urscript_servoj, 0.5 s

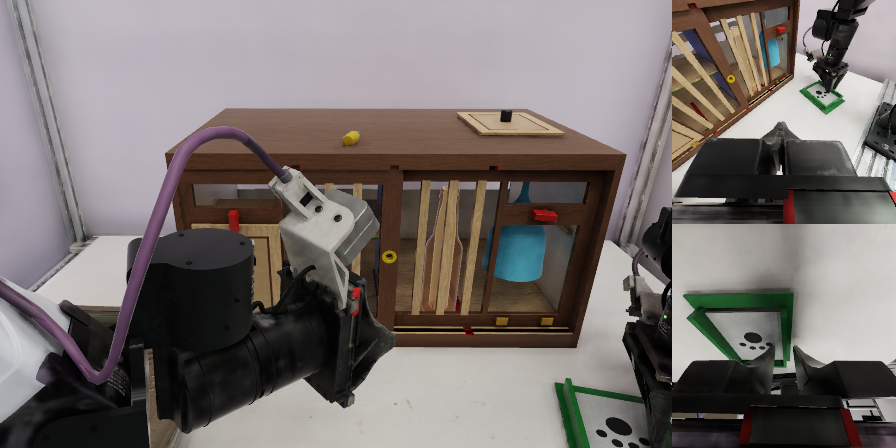R joints -10 93 51 -48 0 3, 217 -344 25, 0 1 -100, -24 -97 -1, 29. L joints -67 78 23 50 -19 -1, 200 -29 165, 66 -75 -9, -75 -66 -1, 0. Camera -145 6 425, 92 2 -40, 2 -100 0
servoj([-0.1759, 1.6292, 0.8865, -0.8393, -0.0073, 0.0540]) # right
rq_move(168) # right
servoj([-1.1745, 1.3623, 0.4001, 0.8715, -0.3287, -0.0250]) # left
rq_move(255) # left

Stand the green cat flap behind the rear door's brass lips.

servoj([-0.1773, 1.6300, 0.8909, -0.8472, -0.0067, 0.0667]) # right
rq_move(255) # right
